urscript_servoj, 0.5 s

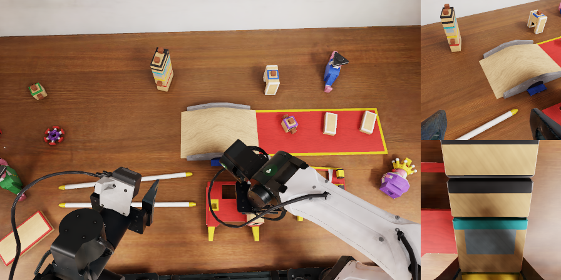R joints 43 87 54 -56 1 43, 182 -81 83, 1 0 -100, -1 -100 0, 31. L joints -23 18 24 -31 -1 0, 214 164 208, 83 -33 -44, -38 -93 -1, 65. Camera 66 30 793, 36 -1 -93, -3 -100 0
servoj([0.7519, 1.5123, 0.9389, -0.9831, 0.0190, 0.7536]) # right
rq_move(170) # right
servoj([-0.4097, 0.3220, 0.4237, -0.5355, -0.0164, 0.0076]) # left
rq_move(78) # left

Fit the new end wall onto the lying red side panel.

servoj([0.7535, 1.5425, 0.9226, -0.9655, 0.0203, 0.7637]) # right
rq_move(255) # right
rq_move(73) # left
